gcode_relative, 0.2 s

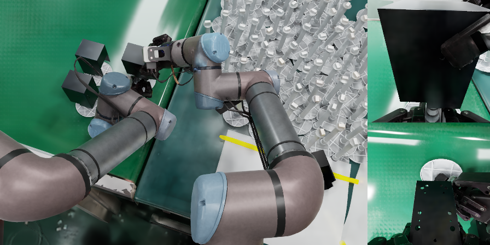R 738 163 143, 20 74 -64, -98 17 -11, 63. L 732 176 38, 85 -15 -50, -17 -98 0, 21. Camera 154 -44 1099, 38 5 -93, 13 -99 0

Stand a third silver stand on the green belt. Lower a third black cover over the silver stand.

T1 G91 G1 X0.6 Y0.1 Z1.8 A-0.1 B-0.2 C0.1 S23.7
T2 G91 G1 X0.0 Y0.0 Z0.0 A0.0 B0.0 C0.0 S0.0
